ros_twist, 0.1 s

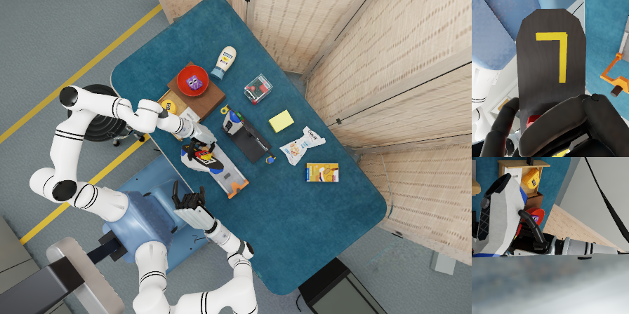R 281 -12 406, 25 81 -53, -34 59 74, 89, tips -32 50 140, -35 154 137, -30 80 72, -46 83 66, -64 89 60. L 352 67 254, -62 -69 -38, 70 -26 -67, 68, tips 36 60 138, 39 142 136, 32 81 71, 49 85 65, 65 90 57. Camera 438 -59 1235, 2 3 -100, 78 -63 -1

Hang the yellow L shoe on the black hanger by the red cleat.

right_twist: {linear: {x: 0.000, y: 0.000, z: 0.000}, angular: {x: 0.00, y: 0.00, z: 0.00}}
right_gripper: {position: 0.096}
right_thumb: {thumb_x: 0.000, thumb_y: 0.000, thumb_z: 0.000}
right_index: {index_x: 0.000, index_y: 0.000, index_z: 0.000}
right_middle: {middle_x: 0.000, middle_y: 0.000, middle_z: 0.000}
right_ring: {ring_x: 0.000, ring_y: 0.000, ring_z: 0.000}
right_little: {little_x: 0.000, little_y: 0.000, little_z: 0.000}
left_twist: {linear: {x: -0.063, y: 0.000, z: 0.118}, angular: {x: -0.42, y: 0.54, z: -0.06}}
left_gripper: {position: 0.022}
left_thumb: {thumb_x: 0.000, thumb_y: 0.000, thumb_z: 0.000}
left_index: {index_x: 0.000, index_y: 0.000, index_z: 0.000}
left_middle: {middle_x: 0.000, middle_y: 0.000, middle_z: 0.000}
left_ring: {ring_x: 0.000, ring_y: 0.000, ring_z: 0.000}
left_little: {little_x: 0.000, little_y: 0.000, little_z: 0.000}
